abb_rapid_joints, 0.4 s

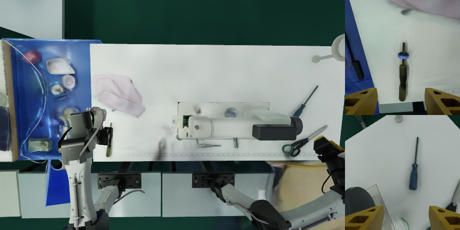R joints -66 106 105 -61 -30 -27, 255 -598 240, 62 -17 -76, -45 -87 -18, 44. L joints 7 91 77 -76 1 13, 276 265 144, 1 0 -100, -9 -100 0, 45. Camera 451 4 1010, -13 -3 -99, 0 -100 3
T_ROB_R: MoveAbsJ [-65.7,105.6,104.9,-61.3,-29.5,-27.0], vmax, fine, tool0;
T_ROB_R: g_MoveTo 44.2;
T_ROB_L: MoveAbsJ [7.3,90.8,77.1,-76.0,0.8,13.0], vmax, fine, tool0;
T_ROB_L: g_MoveTo 44.9;

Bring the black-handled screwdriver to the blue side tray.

T_ROB_R: MoveAbsJ [-66.3,109.6,96.6,-47.4,-29.9,-23.5], vmax, fine, tool0;
T_ROB_L: MoveAbsJ [6.1,96.3,76.5,-75.5,-0.5,12.8], vmax, fine, tool0;
T_ROB_L: g_MoveTo 43.9;
